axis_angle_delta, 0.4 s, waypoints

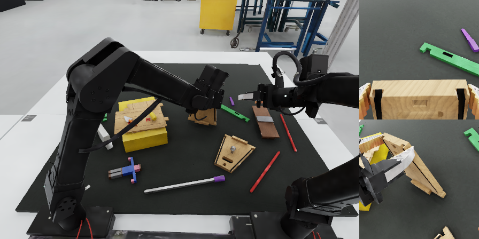R 329 -218 198, 61 62 -50, 44 -78 -44, 90. L 425 -86 153, 88 -16 -45, -21 -97 -6, 72. Camera -208 -4 563, 76 3 -65, 4 -100 0

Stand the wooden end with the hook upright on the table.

right position: 0.0 0.0 0.0
left position: 0.0 -0.5 0.3; rotation: -0.83 -0.53 0.19 5.7; gripper: 3.1
